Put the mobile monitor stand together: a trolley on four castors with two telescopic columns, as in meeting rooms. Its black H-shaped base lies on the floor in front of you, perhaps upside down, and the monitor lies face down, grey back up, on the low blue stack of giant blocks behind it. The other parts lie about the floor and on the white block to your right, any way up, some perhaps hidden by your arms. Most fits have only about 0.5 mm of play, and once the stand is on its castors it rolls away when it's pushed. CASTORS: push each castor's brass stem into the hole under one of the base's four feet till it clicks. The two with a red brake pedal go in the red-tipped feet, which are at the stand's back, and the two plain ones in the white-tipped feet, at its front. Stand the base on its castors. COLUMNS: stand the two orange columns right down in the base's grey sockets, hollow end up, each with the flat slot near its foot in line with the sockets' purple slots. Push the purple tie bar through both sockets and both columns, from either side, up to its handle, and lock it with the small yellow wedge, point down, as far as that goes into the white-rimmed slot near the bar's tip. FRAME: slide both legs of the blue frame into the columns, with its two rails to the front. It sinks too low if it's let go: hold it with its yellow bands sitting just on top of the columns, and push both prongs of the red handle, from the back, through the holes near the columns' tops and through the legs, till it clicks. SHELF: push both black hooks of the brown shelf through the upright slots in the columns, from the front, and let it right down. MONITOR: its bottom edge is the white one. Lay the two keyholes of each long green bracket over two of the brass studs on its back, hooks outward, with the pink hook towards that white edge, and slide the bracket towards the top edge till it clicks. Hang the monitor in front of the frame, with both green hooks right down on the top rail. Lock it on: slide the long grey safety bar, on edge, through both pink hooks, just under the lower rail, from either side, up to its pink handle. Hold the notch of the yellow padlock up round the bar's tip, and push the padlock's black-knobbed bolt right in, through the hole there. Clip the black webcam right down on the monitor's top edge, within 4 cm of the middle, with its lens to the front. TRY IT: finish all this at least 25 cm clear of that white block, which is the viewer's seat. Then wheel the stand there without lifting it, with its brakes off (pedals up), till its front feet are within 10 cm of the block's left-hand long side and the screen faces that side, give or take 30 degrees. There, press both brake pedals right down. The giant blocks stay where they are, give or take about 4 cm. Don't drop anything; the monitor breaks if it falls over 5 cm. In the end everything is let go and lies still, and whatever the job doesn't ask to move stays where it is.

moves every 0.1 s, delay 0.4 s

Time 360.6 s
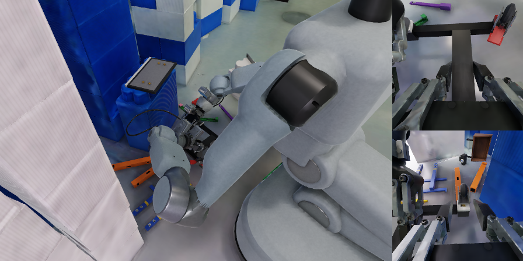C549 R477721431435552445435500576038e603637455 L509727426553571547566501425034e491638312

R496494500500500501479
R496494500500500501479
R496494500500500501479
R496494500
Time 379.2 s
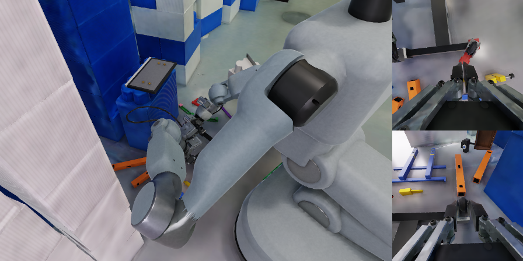C549 R477731429437559450435494576022e598635456 L497726399529593524560502420003e483625298

L501503499
hold
hold
hold
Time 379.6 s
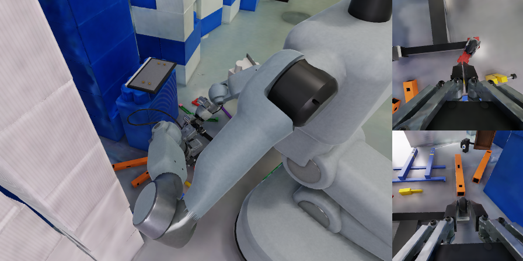C549 R477731429437559450435494576022e598635456 L498729398529593523560501420003e483626298

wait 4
L501503500
L502505500500501500500
L502504500
L501504500
L501505501
L501505500
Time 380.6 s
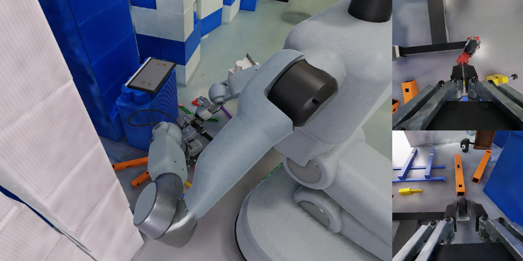C549 R477731429437559450435494576022e598635456 L498730398529593523559501419003e484626298

L500505499
L499505499
L500505499
L500504499
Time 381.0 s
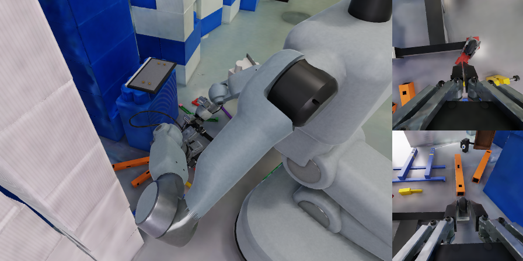C549 R477731429437559450435494576022e598635456 L499732399529593523559501419003e484627299

L500504498
L500505498
L500506498
L500506497
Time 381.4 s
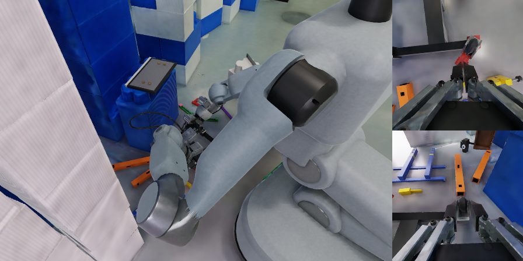C549 R477731429437559450435494576022e598635456 L498733399529593523559501419003e484628299

L500506497
L500505497
L500504497
L500503497
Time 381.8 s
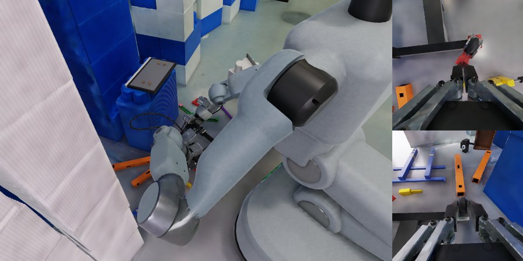C549 R477731429437559450435494576022e598635456 L498735399529593523559502419003e485628300

L500502497
L500502497
L500502497
L500502497
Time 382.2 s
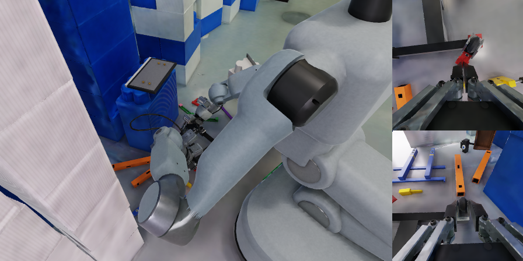C549 R477731429437559450435494576022e598635456 L498735399530593523559502419002e485629300

L500502497
R500501500500500500517 L500502497
R500501500500500500517 L500502497
R501500500500500500515 L500502497
R501500497500499500505 L500502497
R501500497 L500502497
R501500497 L499502497
R502501497 L499502498
R510493503 L499487498
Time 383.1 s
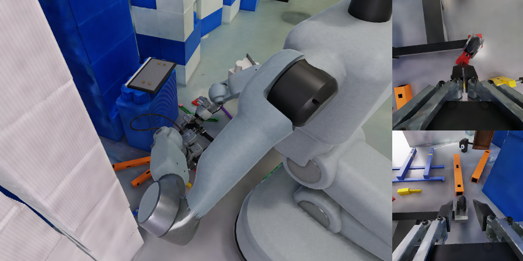C549 R477731430436559450435494576038e598635456 L498736399530593523559502419002e485629300

R519486510 L499471499
R516487510 L498472503
R516489509 L499472512500500501540
R520488510 L501468516498498502540
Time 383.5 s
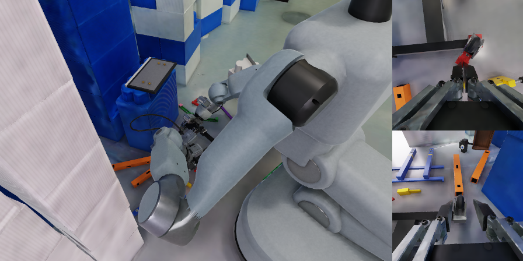C549 R478730430436559450435494576038e600634457 L499735397530593522559501419002e484628300

R523491517 L500466520500498503540
R524492517 L507477526500499502531
R526492516 L511487531499498502519
R528494520 L516490535500498502509
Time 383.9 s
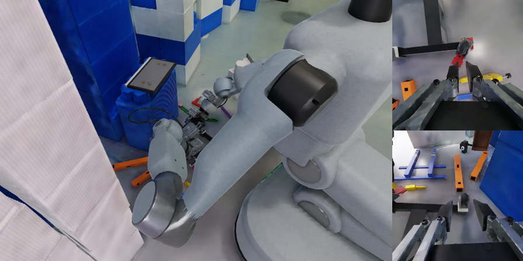C549 R485726436436559450435494576038e608632462 L498724399528594520560499420031e482626300

R527494519 L515501532499498502500
R526493518e522497503 L516511531499498502500
R526493519e522498502 L517517528499498502500e516523530
R517497510 L510510517e514516517
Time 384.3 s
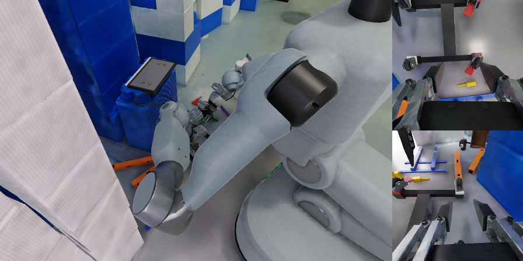C549 R496723445436559450435494576038e617629466 L502718410524595519563500422061e482630308

R518498509 L510514514499499500500
R523496511 L506523516499498501500
R527496518 L512526517499498501500
R519497512 L507519511
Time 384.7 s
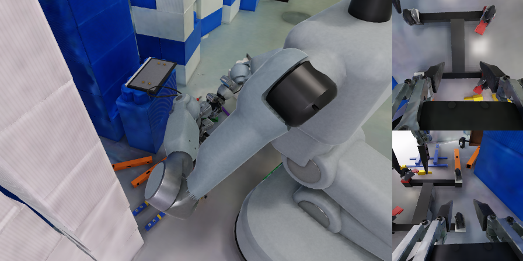C549 R504720454436559451435494576038e625627468 L509723420521596519564501423061e487637318

R515497507 L503507506e514510506
R514498507 L498500503e513508501
R515499508 L500498502
R512499506 L499498501
